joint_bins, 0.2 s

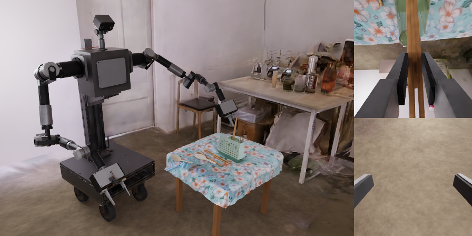R joints 109 -77 -87 -78 17 50 -7, 709 -422 124, 74 0 -67, 0 -100 0, 82. L joints -133 -49 147 -82 -38 54 150, 809 486 263, 58 -6 -81, 17 98 5, 12. Torso joints 416. Base. Camera 1640 -1100 945, -61 72 -34, 76 65 0

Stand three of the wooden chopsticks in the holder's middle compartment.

128 128 128 128 128 128 128 255 131 128 128 129 130 125 127 24 128 128 128 128
